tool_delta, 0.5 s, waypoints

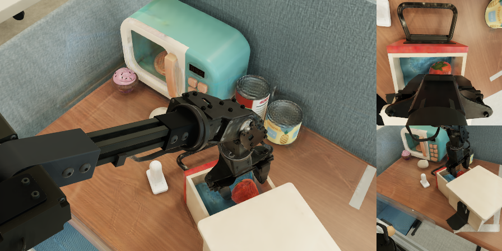R 77 507 302, 15 99 6, 90 -17 41, 44. Camera 600, 0 78 62, 100 0 0

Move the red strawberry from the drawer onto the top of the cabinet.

R501498531501500500499
